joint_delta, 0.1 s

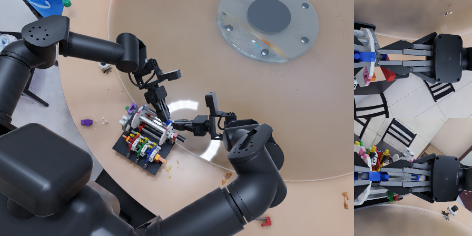R joints 74 -151 -18 -89 -113 -12 64, 366 -98 178, -36 86 -37, 72 0 -69, 12. L joints 92 154 66 -79 90 33 -53, 367 -40 178, -49 -72 -49, -71 0 71, 18. Camera 162 -221 1010, 26 16 -95, 52 -85 0

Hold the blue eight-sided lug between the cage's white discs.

R499497497496497501494488 L501501501499502499501482
